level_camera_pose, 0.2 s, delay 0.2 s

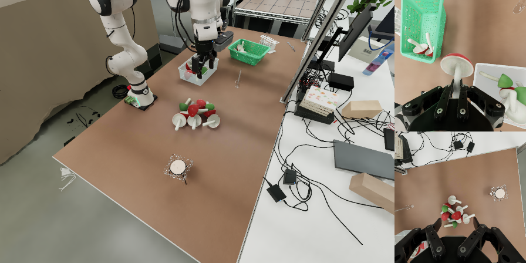R 28 417 636, 5 100 -1, -61 3 -79, 88. L 162 653 1466, 17 97 19, -44 25 -86, 18. Camera 874, -2 80 59, 100 2 0
R507604409505600499439503421088 L540663616517597519456525414018

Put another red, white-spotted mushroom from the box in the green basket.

L560664619516598511447518417000
